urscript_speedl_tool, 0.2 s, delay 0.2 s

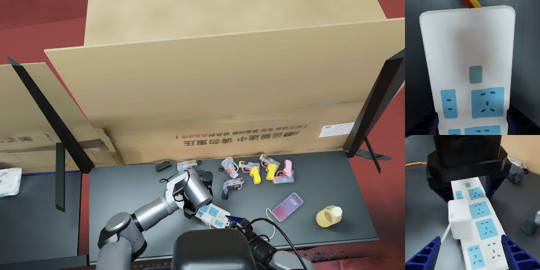R 57 1265 201, -68 43 60, 66 1 75, 65. L -41 1348 285, -5 100 2, 48 0 88, 68. Camera 1365, -1 91 41, 100 1 0

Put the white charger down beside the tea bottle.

speedl(in_tool([-0.003, 0.000, -0.002, 0.00, -0.01, 0.02]), a=5) # right
rq_move(99) # right
speedl(in_tool([0.000, 0.000, 0.000, 0.00, 0.00, 0.00]), a=5) # left
rq_move(188) # left
